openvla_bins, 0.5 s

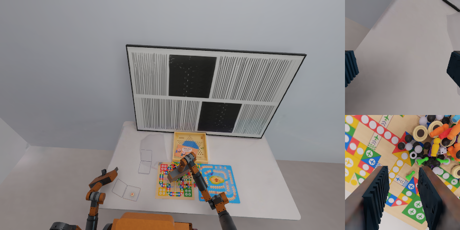R 32 461 1160, -12 63 77, 85 -34 41, 27. L -459 421 1177, 3 -12 99, 91 -41 -8, 88. Camera 1239, 3 -70 -71

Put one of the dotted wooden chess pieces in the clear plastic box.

205 125 155 110 154 134 79 128 128 128 128 128 128 255
